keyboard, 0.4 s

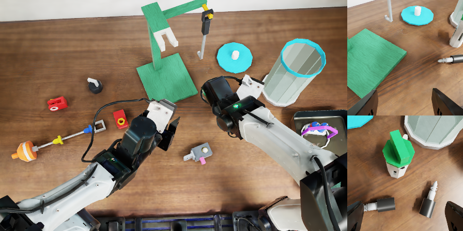R 193 773 323, 39 79 48, 85 -11 -51, 78. L -22 743 288, 46 49 74, 86 -2 -51, 53. Camera 890, -1 93 36, 100 1 0

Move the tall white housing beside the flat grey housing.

R> a2 f13 w16 i5 e5 j1 x1 L> f1
